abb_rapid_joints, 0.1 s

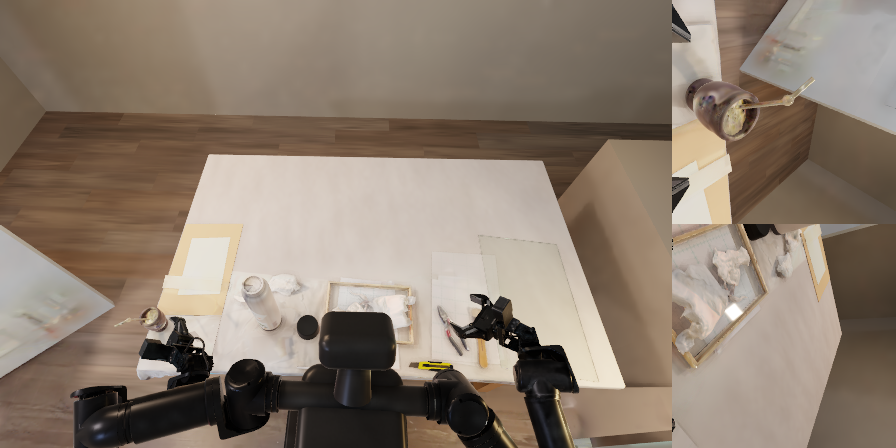R joints 57 -39 -56 -142 -45 28 52, 286 -315 219, 57 71 -42, 78 -63 -1, 107. L joints 120 69 46 -137 94 -75 53, 198 594 133, 50 75 -44, 86 -36 37, 94. Camera -113 18 1270, 55 4 -83, 5 -100 -1
T_ROB_R: MoveAbsJ [57.1,-38.5,-56.0,-142.1,-45.3,27.6,52.2], vmax, fine, tool0;
T_ROB_R: g_MoveTo 106.6;
T_ROB_L: MoveAbsJ [120.4,68.9,46.1,-136.6,93.8,-75.1,52.5], vmax, fine, tool0;
T_ROB_L: g_MoveTo 93.8;

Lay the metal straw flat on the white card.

T_ROB_L: MoveAbsJ [112.9,68.3,51.3,-133.1,108.9,-73.1,49.7], vmax, fine, tool0;
T_ROB_L: g_MoveTo 94.1;
